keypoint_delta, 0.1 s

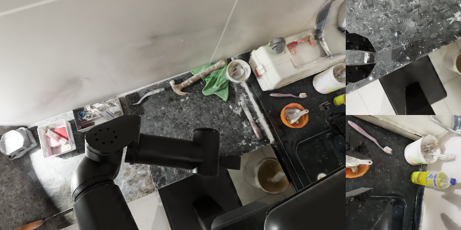R 658 741 177, 46 85 27, 50 0 -87, 60. L 133 856 -7, 8 100 -2, -11 -2 -99, 22. Camera 894, 2 97 22, 100 -2 0

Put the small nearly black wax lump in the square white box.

R500500500498500504502500496 L501483503504501523499499479
